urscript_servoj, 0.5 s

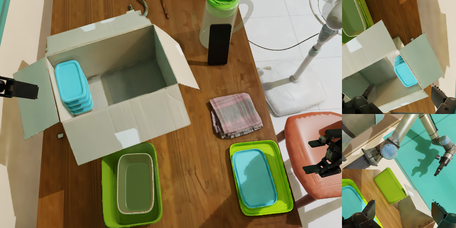R joints -130 -124 -103 -133 137 -55, 287 -421 146, -5 100 0, 56 3 83, 88. L joints -62 -66 -106 -81 73 43, 438 253 403, 38 -12 -92, 29 96 0, 88. Camera 119 -26 901, 41 -5 -91, -12 -99 0
servoj([-2.2683, -2.1557, -1.7995, -2.3211, 2.3841, -0.9582]) # right
rq_move(0) # right
servoj([-1.0827, -1.1549, -1.8506, -1.4222, 1.2780, 0.7539]) # left
rq_move(0) # left

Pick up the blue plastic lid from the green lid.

servoj([-1.6060, -1.5277, -1.7193, -1.2979, 1.3968, 0.7446]) # left
